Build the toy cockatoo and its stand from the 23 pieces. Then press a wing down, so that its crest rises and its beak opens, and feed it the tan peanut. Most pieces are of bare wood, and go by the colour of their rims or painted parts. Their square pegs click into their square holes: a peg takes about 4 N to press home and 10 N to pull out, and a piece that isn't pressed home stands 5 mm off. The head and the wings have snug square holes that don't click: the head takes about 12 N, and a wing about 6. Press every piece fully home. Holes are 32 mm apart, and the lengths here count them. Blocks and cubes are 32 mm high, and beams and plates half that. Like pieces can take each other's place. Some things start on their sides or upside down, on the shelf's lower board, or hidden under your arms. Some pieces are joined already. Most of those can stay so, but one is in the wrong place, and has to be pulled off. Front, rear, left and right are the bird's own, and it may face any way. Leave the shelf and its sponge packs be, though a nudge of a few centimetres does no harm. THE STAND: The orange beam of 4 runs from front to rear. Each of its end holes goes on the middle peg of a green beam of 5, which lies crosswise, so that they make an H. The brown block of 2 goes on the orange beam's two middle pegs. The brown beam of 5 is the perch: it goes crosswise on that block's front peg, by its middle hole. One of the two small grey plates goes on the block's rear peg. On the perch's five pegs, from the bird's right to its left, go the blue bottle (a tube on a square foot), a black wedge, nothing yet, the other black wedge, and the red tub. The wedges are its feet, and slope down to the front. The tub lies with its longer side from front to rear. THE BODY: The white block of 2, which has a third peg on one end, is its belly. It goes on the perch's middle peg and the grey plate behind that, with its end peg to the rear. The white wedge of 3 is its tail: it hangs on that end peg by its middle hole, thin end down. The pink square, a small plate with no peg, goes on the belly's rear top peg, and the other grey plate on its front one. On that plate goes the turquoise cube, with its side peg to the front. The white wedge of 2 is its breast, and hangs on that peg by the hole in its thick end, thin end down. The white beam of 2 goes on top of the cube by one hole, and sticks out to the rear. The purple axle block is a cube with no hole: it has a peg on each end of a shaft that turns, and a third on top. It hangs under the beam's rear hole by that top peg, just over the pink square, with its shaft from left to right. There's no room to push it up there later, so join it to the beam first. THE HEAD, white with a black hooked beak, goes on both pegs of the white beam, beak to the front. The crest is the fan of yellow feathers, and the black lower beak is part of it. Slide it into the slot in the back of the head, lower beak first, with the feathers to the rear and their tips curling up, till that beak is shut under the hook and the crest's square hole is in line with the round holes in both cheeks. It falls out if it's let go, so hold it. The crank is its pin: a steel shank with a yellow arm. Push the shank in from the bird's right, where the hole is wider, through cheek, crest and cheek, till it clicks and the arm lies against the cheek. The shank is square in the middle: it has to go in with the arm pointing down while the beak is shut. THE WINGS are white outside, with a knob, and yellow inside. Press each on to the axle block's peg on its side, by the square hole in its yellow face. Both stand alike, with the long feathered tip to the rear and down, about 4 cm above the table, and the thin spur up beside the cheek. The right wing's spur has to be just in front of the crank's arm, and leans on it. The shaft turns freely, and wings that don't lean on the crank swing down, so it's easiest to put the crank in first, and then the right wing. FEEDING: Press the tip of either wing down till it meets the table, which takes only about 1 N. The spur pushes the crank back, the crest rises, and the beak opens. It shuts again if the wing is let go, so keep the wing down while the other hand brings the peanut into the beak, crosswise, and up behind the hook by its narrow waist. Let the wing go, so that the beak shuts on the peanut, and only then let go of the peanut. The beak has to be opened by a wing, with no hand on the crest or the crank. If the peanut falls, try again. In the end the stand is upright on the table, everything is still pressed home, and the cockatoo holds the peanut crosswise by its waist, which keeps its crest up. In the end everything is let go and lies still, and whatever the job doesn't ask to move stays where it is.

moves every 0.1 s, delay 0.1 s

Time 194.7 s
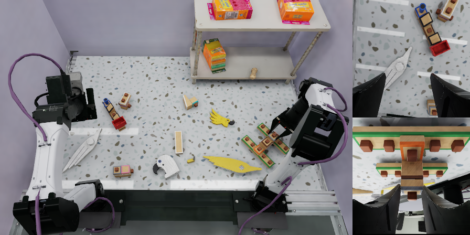C560 R598719356480596483564500423031 L418687363491576564599502512070

R481451476496500503490
R484446483501501500490
R485442490505502498490
R477444509510503497490
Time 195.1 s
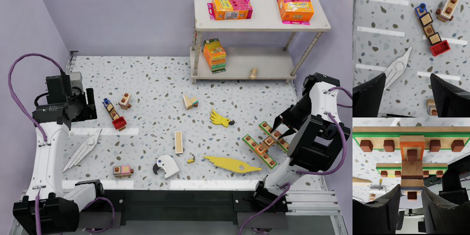C560 R595706352481597485564500423031 L418687363491576564599502512070

R469449526513505496490
R459465531509505500490
R454478530505507503490
R454486526501508505490
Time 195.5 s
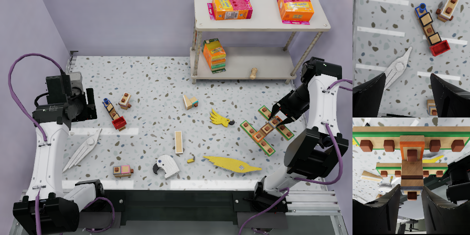C560 R587691358489599499564507423031 L418687363491576564599502512070

R465491519499508505490
R463494519499508506490
R460496518498508507490
R452496520497507508490
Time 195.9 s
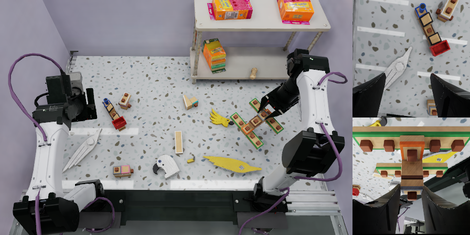C560 R578688363489599502560508421031 L418687363491576564599502512070

R460496518498505507490
R458498516497506508490
R456499513496506507490
R449498514496506507490
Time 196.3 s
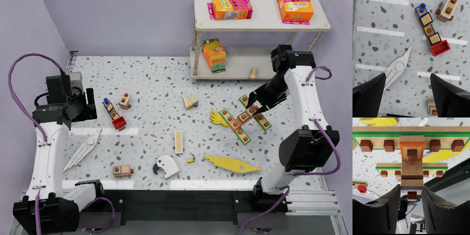C560 R567687366487599501557509419031 L418687363491576564599502512070

R456498513497505507490
R456499511496506507490
R455500509495507507490
R448500510495506507490
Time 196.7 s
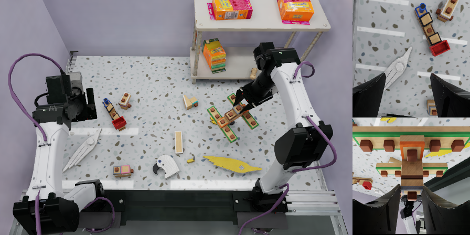C560 R556686368485599500555509417031 L418687363491576564599502512070

R455501507495504506490
R454501506494505506490
R454501505494506506490
R447502505494506506490
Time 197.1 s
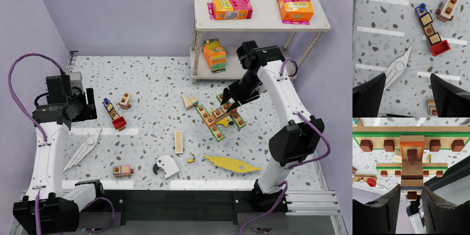C560 R545686370483599498553507415031 L418687363491576564599502512070

R455503502494504505490
R455503501494505505490
R454503501494506505490
R447504500493506505490
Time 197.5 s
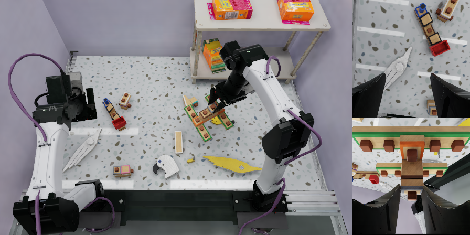C560 R533687369482598496550505414031 L418687363491576564599502512070

R455504499494505505490
R454506498493505505490
R454506498494506504490
R446506499495506505490
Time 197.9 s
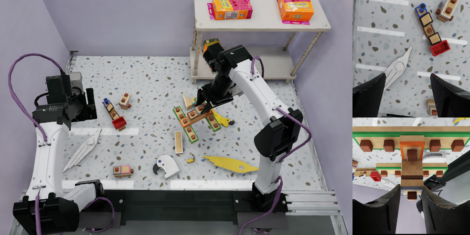C560 R522688369482598493547503412031 L418687363491576564599502512070

R454506498495504504490
R454509499495504505490
R453508503496505506490
R446509503496505506490
